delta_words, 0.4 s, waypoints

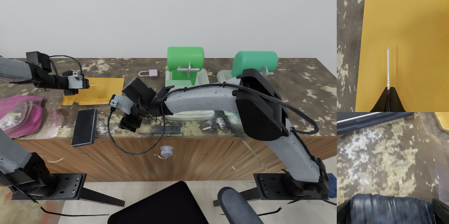R -180 499 325, -70 70 16, 17 -6 98, 76. L -396 493 513, 47 68 56, 7 61 -79, 1. Camera 535, 0 81 58, 100 0 0

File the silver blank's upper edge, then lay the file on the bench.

R close 16 L left 1 up 5 away 1 tipaway 1 close 1
